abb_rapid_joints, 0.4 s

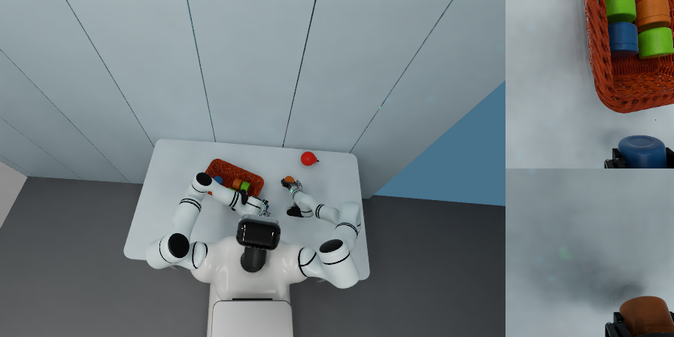R joints 42 97 -161 -63 -9 30 -64, 476 -175 48, 68 12 -72, 5 98 20, 51. L joints -80 -109 -20 -85 -47 63 8, 298 -41 98, 31 -16 -94, 83 -43 35, 51. Camera -123 7 1336, 46 1 -89, 6 -100 2
T_ROB_R: MoveAbsJ [42.4,96.8,-160.8,-63.4,-9.1,30.0,-63.7], vmax, fine, tool0;
T_ROB_R: g_MoveTo 50.9;
T_ROB_L: MoveAbsJ [-80.0,-108.5,-20.1,-84.6,-46.7,62.7,8.0], vmax, fine, tool0;
T_ROB_L: g_MoveTo 51.4;

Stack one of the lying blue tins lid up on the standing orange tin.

T_ROB_R: MoveAbsJ [38.4,101.4,-157.2,-58.6,-18.9,28.4,-71.2], vmax, fine, tool0;
T_ROB_R: g_MoveTo 10.2;
T_ROB_L: MoveAbsJ [-78.9,-112.1,-18.8,-78.8,-46.5,59.7,9.7], vmax, fine, tool0;
T_ROB_L: g_MoveTo 11.0;
